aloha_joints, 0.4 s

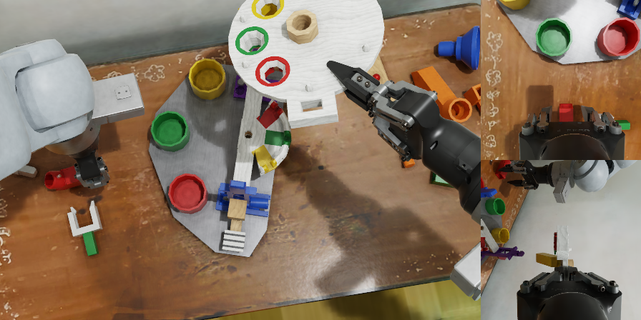R joints 15 15 -65 120 -11 0 -5, 530 -91 312, 68 68 -28, 18 22 96, 8. L joints -50 -74 131 -86 -85 31 30, 496 221 39, -2 8 -100, -95 -30 0, 50. Camera 308 -7 864, 23 2 -97, 0 -100 -2
[-0.878, -1.288, 2.280, -1.494, -1.484, 0.533, 0.518, 0.50, 0.253, 0.264, -1.128, 2.098, -0.199, -0.009, -0.081, 0.08]

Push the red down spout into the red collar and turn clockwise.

[-0.848, -1.291, 2.290, -1.480, -1.487, 0.522, 0.499, 0.51, 0.253, 0.264, -1.128, 2.098, -0.199, -0.009, -0.081, 0.00]
